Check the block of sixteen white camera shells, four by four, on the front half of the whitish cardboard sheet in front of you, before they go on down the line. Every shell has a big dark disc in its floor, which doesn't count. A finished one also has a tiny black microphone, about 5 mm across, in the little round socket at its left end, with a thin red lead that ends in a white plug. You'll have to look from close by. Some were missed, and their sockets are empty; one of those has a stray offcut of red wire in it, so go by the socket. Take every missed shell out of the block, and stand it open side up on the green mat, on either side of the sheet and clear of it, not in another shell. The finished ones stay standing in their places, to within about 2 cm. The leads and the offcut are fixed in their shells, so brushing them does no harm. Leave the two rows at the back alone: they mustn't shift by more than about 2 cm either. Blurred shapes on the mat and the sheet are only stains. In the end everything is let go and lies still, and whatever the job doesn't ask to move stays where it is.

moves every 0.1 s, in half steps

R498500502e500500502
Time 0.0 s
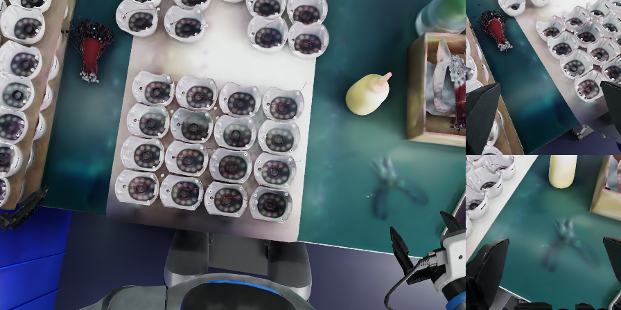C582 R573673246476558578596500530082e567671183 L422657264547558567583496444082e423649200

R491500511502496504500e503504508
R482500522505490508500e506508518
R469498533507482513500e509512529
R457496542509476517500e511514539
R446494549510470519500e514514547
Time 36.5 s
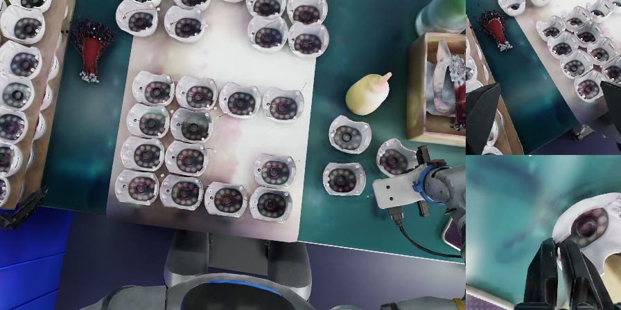C582 R580704266496599515471485594005e578630225 L422657264547558567583496445082e423649200

R504514500
R504512500
R502506500
R502504500
R502502500498500500514
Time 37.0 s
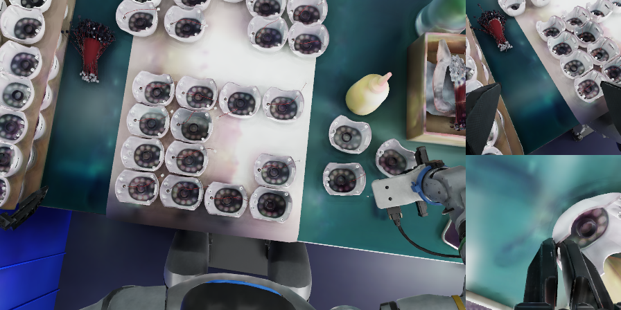C582 R581706267496599515471484594007e578631226 L422657264547558567583496445082e423649200

R502502500498500500513
R502496496498500500510
R501492494
R499478494
R499466494
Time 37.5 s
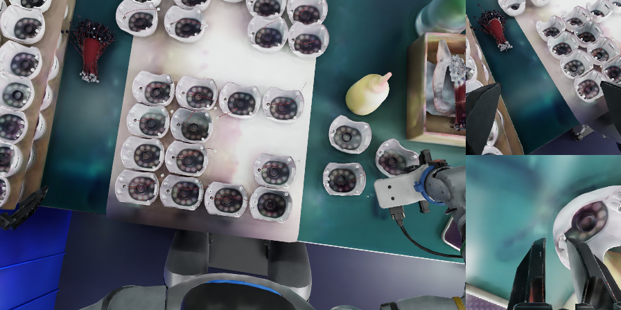C582 R581704266497599515471485595018e578631226 L422657264547558567583496445082e423649200

R497450494
R496440496
R494458499
R494480499
R494496499
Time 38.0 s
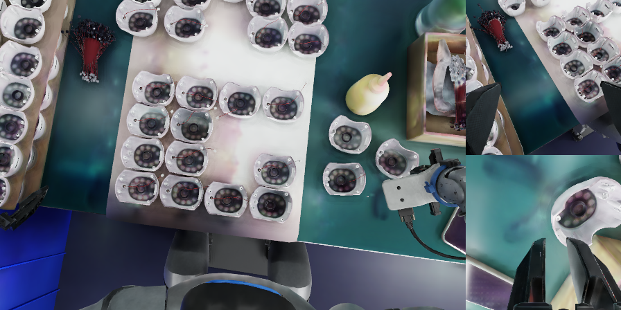C582 R582695265498599514471486595018e579627221 L422657264547558567583496445082e423649200

R494496503
R494496503
R494496503
R496498504
hold
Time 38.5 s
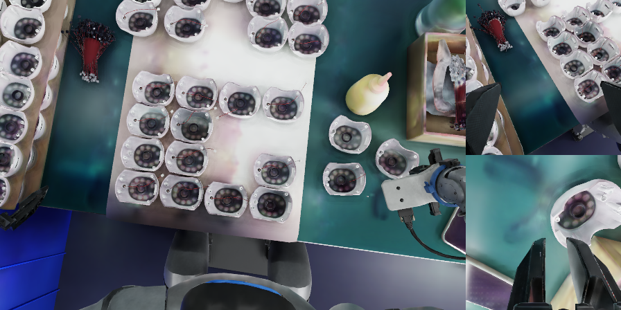C582 R581695265497599514471486595018e579627221 L422657264547558567583496445082e423649200

hold
hold
hold
R496500504e500500502
R485500515500496498500e497500512
R468500529498494496500e492500529
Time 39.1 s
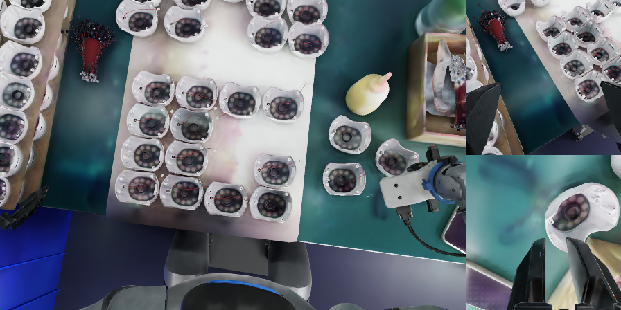C582 R580695267497599514469486594018e578627223 L422657264547558567583496445082e423649200

R449500542496488496500e486500545
R428498552494486495500e477500558
R410496556494484495500e468500567
R394496553491484493500e458500572
R377498541489482493500e448500573
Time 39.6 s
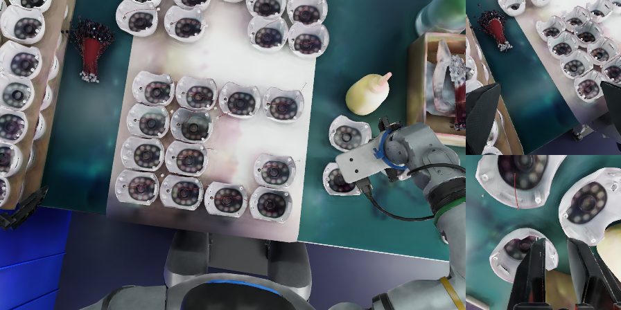C582 R560696278500600508456493589018e571628237 L422657264547558567583496445082e423649200

R366498527487480493500e438502572
R360498510485480491500e427502566
R361498490483480489500e421502561
R367500469481482488500e416504551
R378500454481482486500e415504541
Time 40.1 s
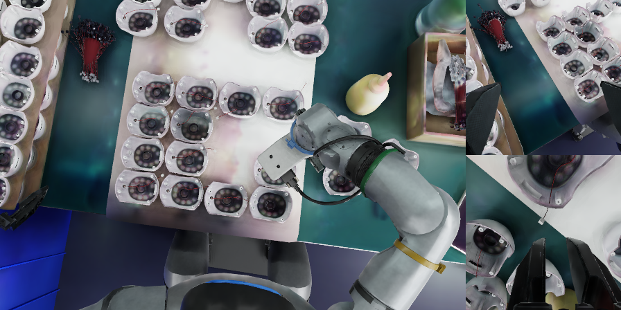C582 R529697277507600494440509580018e554629251 L422657264547558567583496445082e423649200

R393500441481484486500e416506531
R408498436481484486500e421504521
R428498434483488485500e431504514
R445498440485488485500e440504507
R464496453491492487500e456504504
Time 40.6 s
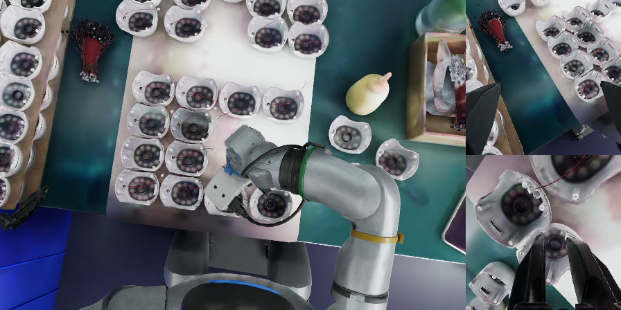C582 R510698263519596481433526569018e538631256 L422657264547558567583496445082e423649200

R480496472495496492500e474502500
R493496489e490498499
R500496498
hold
R500498504
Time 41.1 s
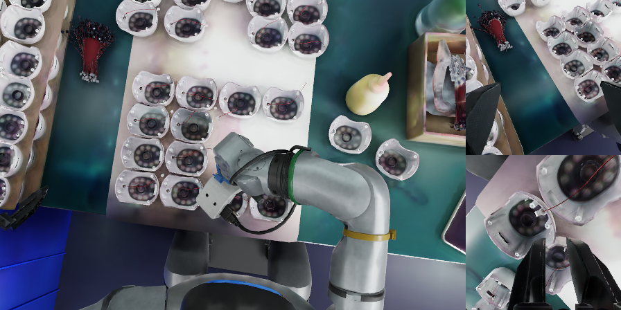C582 R509698261521596479433529568018e536631256 L422657264547558567583496445082e423649200

R502498504
R502498504
R502498504
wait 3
R504506500500496498500
R508514497500492498500
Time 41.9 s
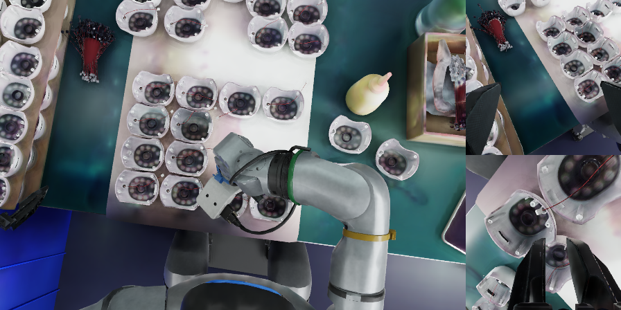C582 R509698261521596480433529568018e536631256 L422657264547558567583496445082e423649200

R508520495500492498500
R505524494500494500500
R505524494
R505526494
R504522496
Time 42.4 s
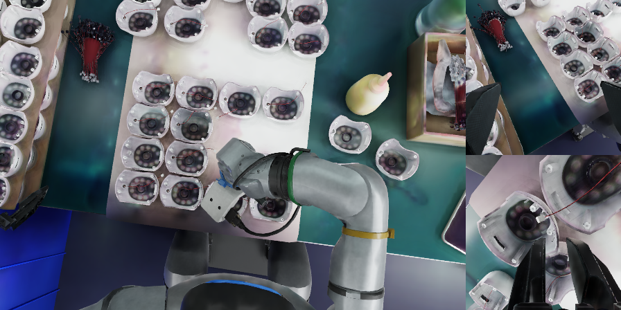C582 R510702260522596481431529566018e536633256 L422657264547558567583496445082e423649200

R504520496
R504514498
R502512498
R502508498500498498495
R502506498500498498495
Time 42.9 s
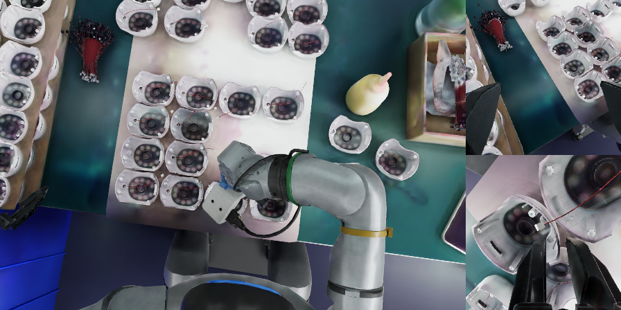C582 R511704259522596481431529566017e536635256 L422657264547558567583496445082e423649200

R502504498500500500492
R500502498500500500493
R500496498498500500495
R500490498498500500495
R500466498498500500495
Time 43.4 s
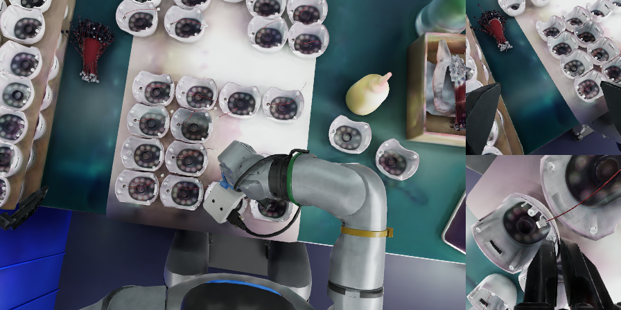C582 R511703260523596482431529566005e536634256 L422657264547558567583496445082e423649200

R498446498
R496432494
R495430490496498500505
R495454492
R495478492
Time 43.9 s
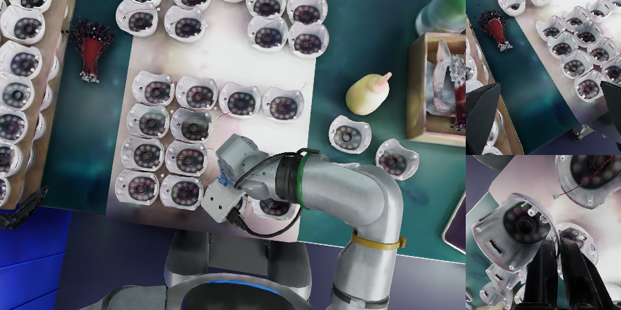C582 R511691260523596483431529566005e538626254 L422657264547558567583496445082e423649200

R497496492
R497498494
R498498496
R498498496
hold
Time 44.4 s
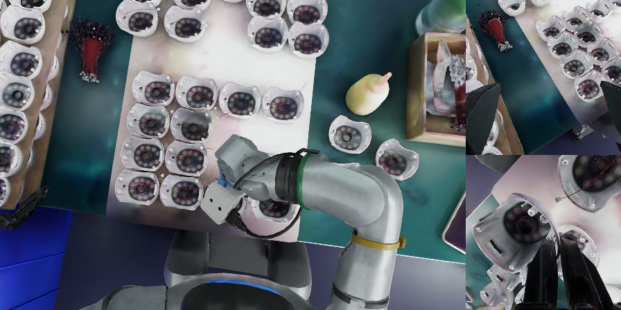C582 R511691260523595482431530566005e538626254 L422657264547558567583496445082e423649200

hold
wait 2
R504500502e506500499
R518502504e522502498
R541504505500500504500e544506496
R563508505e568510492
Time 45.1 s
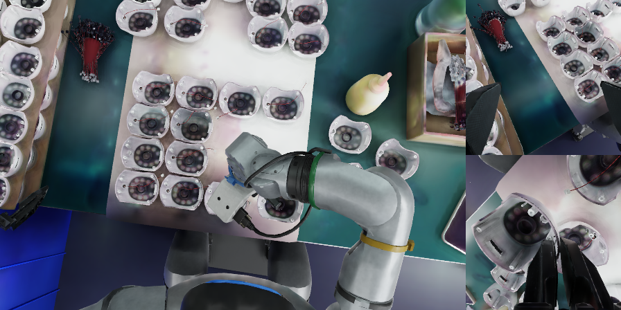C582 R515691260521596480432529567005e543627253 L422657264547558567583496445082e423649200

R578512499502496504500e579514485
R586516493502492502500e584518477
R591518484502492500500e586518469
R588518476502490498500e579518461
R582516471502490496500e571516456
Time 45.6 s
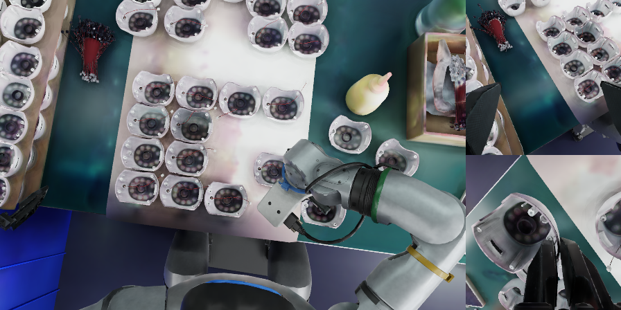C582 R535694257520596480432528568005e561630247 L422657264547558567583496445082e423649200

R570514468500490496500e557512457
R552510473502492496500e543508464
R533506481502492498500e526506476
R515506489500494498500e511504489
R504504496
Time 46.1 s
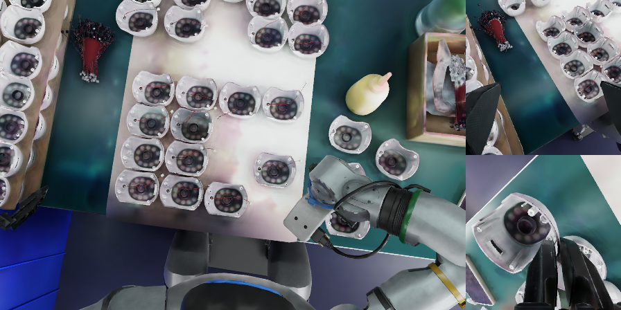C582 R544695253522596481430529566005e570631241 L422657264547558567583496445082e423649200

R500504498
R500504498
R500504498
R502504498
hold
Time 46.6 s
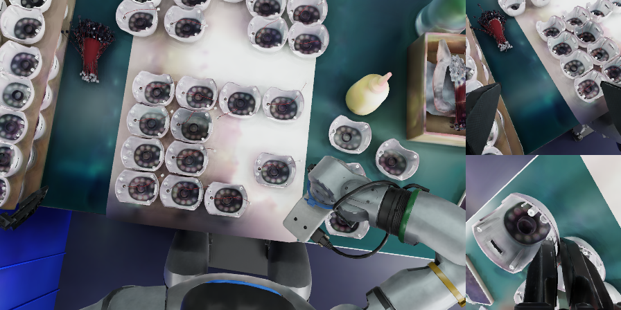C582 R544696253523596481430529565005e569631241 L422657264547558567583496445082e423649200

hold
R500508498
R502516496
R500526498
R500528500
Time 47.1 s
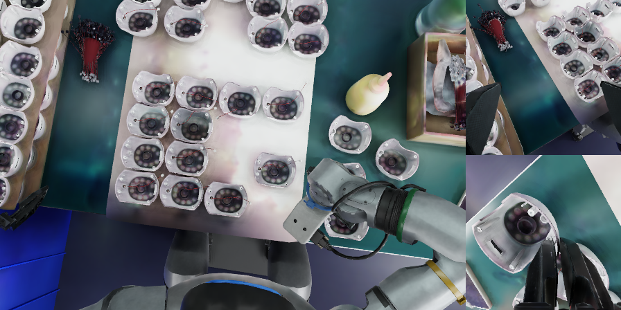C582 R544699252523595481429530564005e569633242 L422657264547558567583496445082e423649200

R500530502
R502530504e491506511
R502528504e491504511
R502524502
R502516500
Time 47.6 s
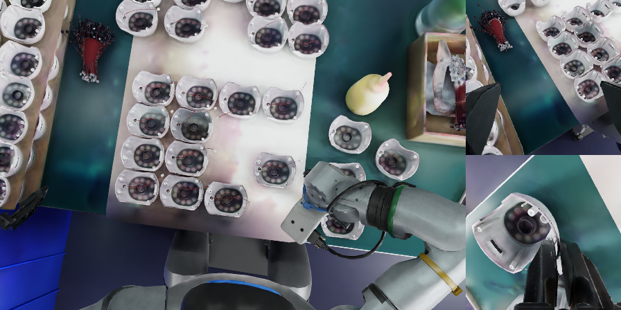C582 R544705252523596481428530563005e568635244 L422657264547558567583496445082e423649200

R502512502
R502506502
R502506502
R502504502500502500514
R502504502500502500513
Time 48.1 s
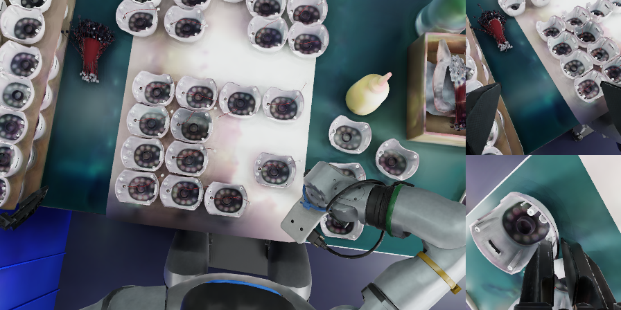C582 R544706252523596481429530564012e567636244 L422657264547558567583496445082e423649200

R500498502500502500509
R498492500
R494478504
R493464509
R493444507
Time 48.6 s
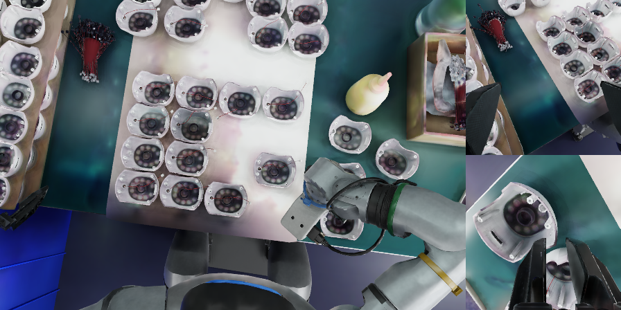C582 R544702254524596482430530565017e567633243 L422657264547558567583496445082e423649200

R492432501
R494430497498500502540
R494438495498498502540
R496454496498498502540e497460486
R494468497498500502534e491466491
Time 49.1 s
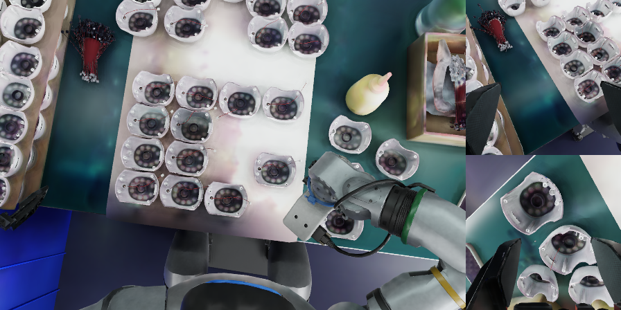C582 R543689254524596484429528564066e568626240 L422657264547558567583496445082e423649200

R497486494496502502522
R499498492494502503509
hold
hold
hold
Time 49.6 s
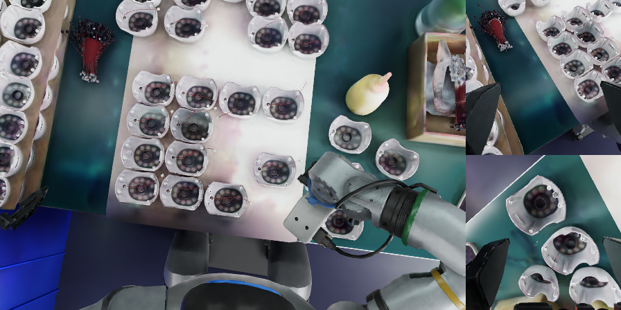C582 R543688253523596482428529563081e567624239 L422657264547558567583496445082e423649200

hold
L500502502e500500500
L500504504500502502500e498502504
L503510510500504504500e499504508
L504516518501508508500e497506512
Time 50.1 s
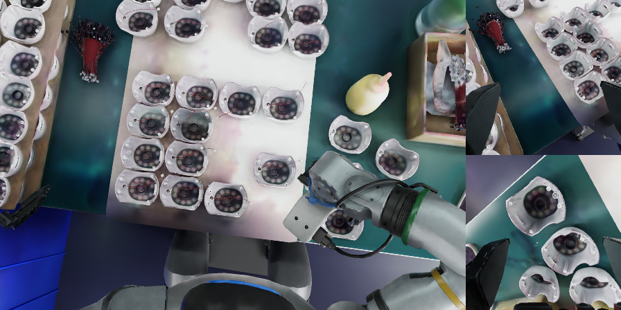C582 R543688253523596481429529564081e567624239 L423658264548557566582497443082e422650200

L506524524499510512500e495506516
L508528527499514516500e496506520
L509534531502514520500e496508522
L513536537502518522500e496508526
L518538541502522526500e497508530
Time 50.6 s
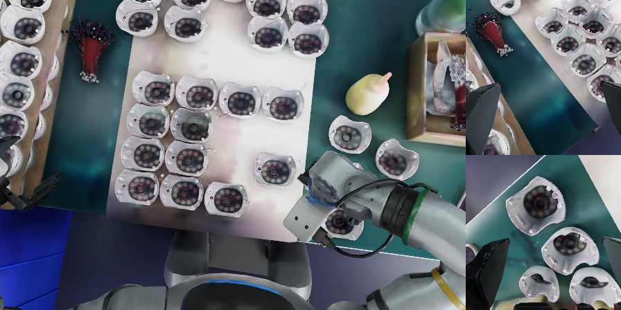C582 R543688253523596481429529564081e567624239 L425664270548562563577505436082e422651204

L524538544502526528500e497504534
L526540546505528530500e497504534
L530540546507530534500e497504536
L534538545509534535500e499502536
L538538545511536537500e499498538
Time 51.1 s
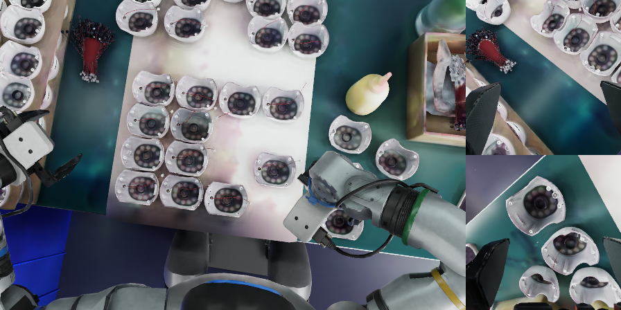C582 R543688253523596481429529564081e567624239 L432672281546569555556526421082e421652213

L542534543511540539500e501494538
L544534540513542539500e501494538
L545532536514544541500e503490538
L545532530514546541500e503488536
L544530522514548541500e505484532
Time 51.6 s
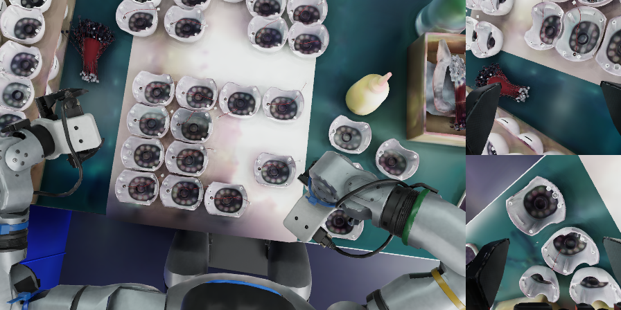C582 R543688253523596481429529564081e567624239 L442678289542576550518546413082e421651221

L542530517514548541500e505482530
L539530511513548539500e504480526
L534530503511550537500e506478524
L530532495509550535500e506476520
L523532488507548534500e505476516
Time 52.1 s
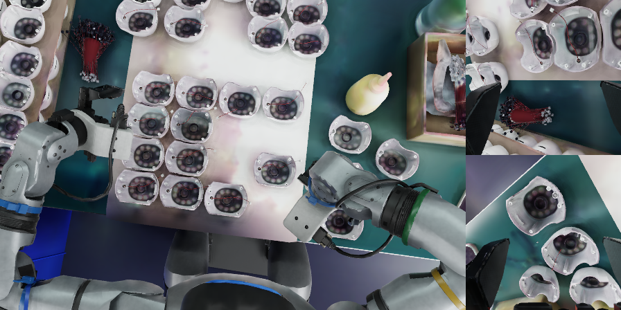C582 R543688253523596481429529564081e567624239 L451683291537582543473554420082e423646226

L514534481503544532500e505476512
L508532475501544530500e505476508
L503532470498542526500e504476506
L497532464496538524500e504476502
L491532461494534521500e504478498
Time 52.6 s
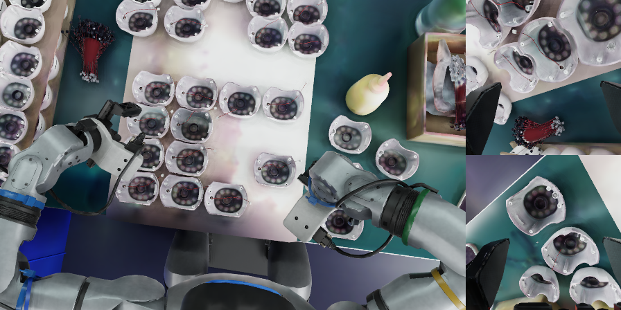C582 R543688253523596481429529564081e567624239 L452689285531589533440546435082e424641228

L488528459494532519500e504480496
L486526457491530515500e502482496
L482522457489526513500e501482494
L484518457489522511500e501484494
L480518460489516509500e501484492
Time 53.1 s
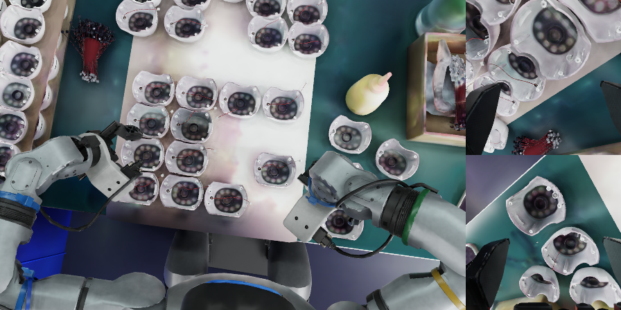C582 R543688253523596481429529564081e567624239 L450694276527594521423535446082e424638228

L483516461491514507500e501486492
L487510469492512505500e501490492
L488506475494510504500e501490494
L491504483496508502500e500494496
L493500489e500496496
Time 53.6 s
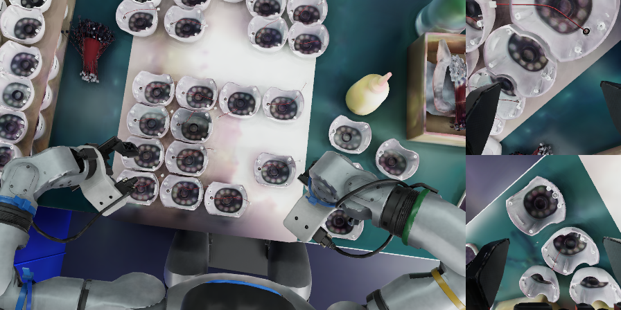C582 R543688253523596481429529564081e567624239 L447697270526596513418529451082e424636226

L494498497e500496498
L494496501
hold
L498496504
L498496504
